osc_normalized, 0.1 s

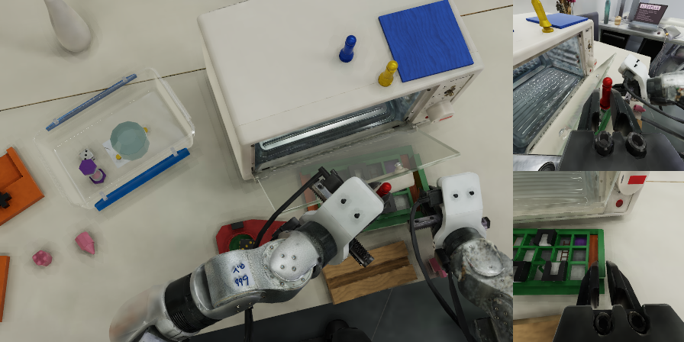R 265 -257 27, 78 0 -63, 0 -100 0, 9. L 259 -161 147, 42 -82 -38, -88 -47 4, 10. Camera 142 16 819, 25 -5 -97, -21 -98 0

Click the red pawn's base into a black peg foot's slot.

[0.000, 0.000, 0.000, 0.000, 0.000, 0.000, 1.00, 0.000, 0.000, 0.000, 0.000, 0.000, 0.000, 1.00]
